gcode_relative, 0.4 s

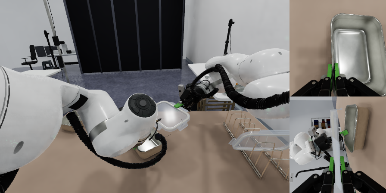R 593 -165 146, -57 80 -18, 13 -13 -98, 13. L 439 39 51, 49 15 -86, 53 -84 15, 7. Camera -35 -45 502, 91 6 -42, 4 -100 -6

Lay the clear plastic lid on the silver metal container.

T1 G91 G1 X-8.1 Y30.3 Z-27.4 A1.8 B3.5 C-1.6 S0.0
T2 G91 G1 X0.0 Y0.0 Z0.0 A0.0 B0.0 C0.0 S0.0
